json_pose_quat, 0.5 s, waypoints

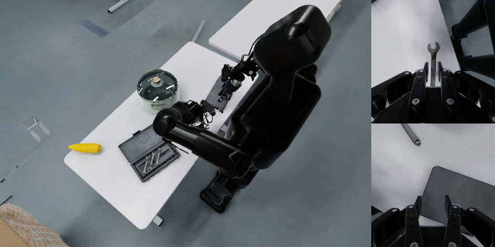R 315 -197 93, 34 22 -92, 56 -83 0, 43. L 268 28 65, -6 -27 -96, -97 23 0, 20. Camera -53 507 1113, 34 -37 -86, -75 -66 -1
{"right": {"position": [0.315, -0.197, 0.093], "rotation": [0.058, -0.936, -0.285, -0.197], "gripper": 0.043}, "left": {"position": [0.268, 0.028, 0.065], "rotation": [0.110, 0.614, -0.776, 0.088], "gripper": 0.020}}

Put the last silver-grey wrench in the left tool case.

{"right": {"position": [0.315, -0.239, 0.108], "rotation": [0.060, -0.937, -0.284, -0.196], "gripper": 0.087}, "left": {"position": [0.286, 0.077, 0.067], "rotation": [0.101, 0.682, -0.718, 0.099], "gripper": 0.000}}
